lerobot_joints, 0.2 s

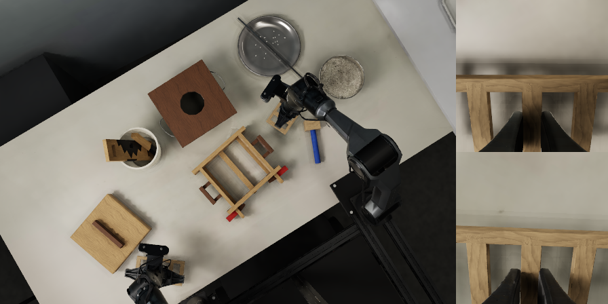R joints 8 116 -76 3 56 -19, 370 -246 46, 0 0 -100, 41 -91 -1, 12. L joints 21 76 -26 -1 46 53, 156 334 42, 0 0 -100, -61 -79 1, 11. Camera 247 52 1331, 8 -5 -100, -52 -86 0
{"right_j1.pos": 8.0, "right_j2.pos": 115.9, "right_j3.pos": -76.0, "right_j4.pos": 3.2, "right_j5.pos": 56.2, "right_j6.pos": -19.4, "right_grip.pos": 12, "left_j1.pos": 21.3, "left_j2.pos": 75.9, "left_j3.pos": -26.4, "left_j4.pos": -1.4, "left_j5.pos": 45.9, "left_j6.pos": 52.8, "left_grip.pos": 11}

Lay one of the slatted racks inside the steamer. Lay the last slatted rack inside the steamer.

{"right_j1.pos": 8.6, "right_j2.pos": 113.5, "right_j3.pos": -76.5, "right_j4.pos": 4.3, "right_j5.pos": 58.4, "right_j6.pos": -18.1, "right_grip.pos": 0, "left_j1.pos": 21.3, "left_j2.pos": 75.9, "left_j3.pos": -26.4, "left_j4.pos": -1.4, "left_j5.pos": 45.9, "left_j6.pos": 52.7, "left_grip.pos": 4}
